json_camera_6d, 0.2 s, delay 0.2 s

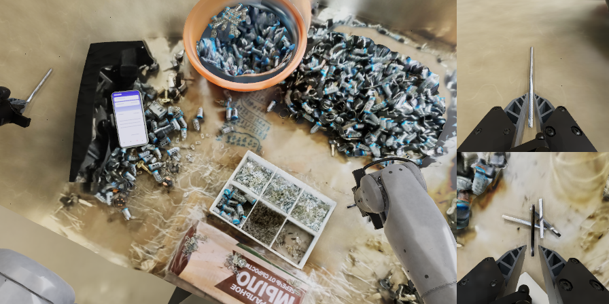R 332 130 927, 10 27 96, 28 92 -28, 19. L -574 -133 1026, 10 -36 93, 89 45 8, 8. Camera 953, 0 -30 -95
{"right": {"position": [0.332, 0.130, 0.927], "rotation": [0.955, -0.297, -0.013, 0.281, 0.916, -0.285], "gripper": 0.019}, "left": {"position": [-0.574, -0.133, 1.026], "rotation": [0.446, -0.817, -0.367, 0.889, 0.451, 0.076], "gripper": 0.008}}

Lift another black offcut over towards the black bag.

{"right": {"position": [0.330, 0.136, 0.944], "rotation": [0.955, -0.296, -0.006, 0.282, 0.914, -0.291], "gripper": 0.000}, "left": {"position": [-0.573, -0.135, 1.026], "rotation": [0.447, -0.813, -0.373, 0.888, 0.453, 0.077], "gripper": 0.020}}
